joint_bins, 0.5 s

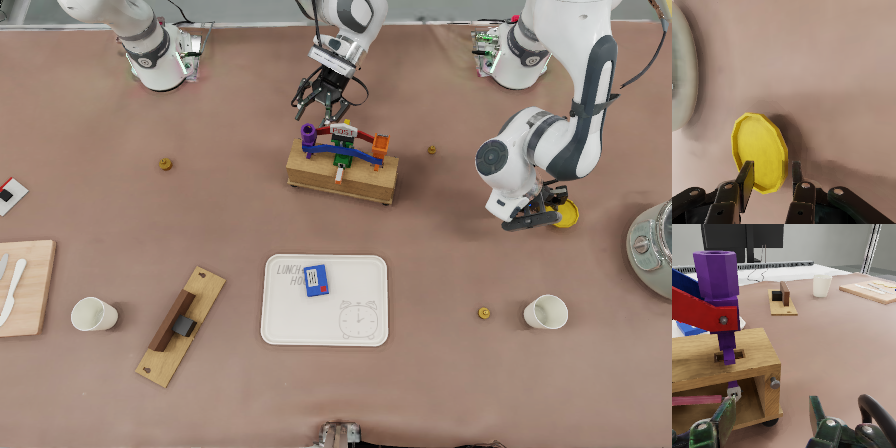R joints 62 38 27 -108 -65 82 151, 246 -75 109, 77 -50 -40, -51 -86 9, 60. L joints -53 23 36 -136 37 136 -49, 455 530 50, 0 65 -76, 0 -76 -65, 31. Camera 852 20 1050, -33 -2 -94, -1 100 -2

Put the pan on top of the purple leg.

97 90 119 95 187 130 123 181 127 128 129 128 128 128 128 94
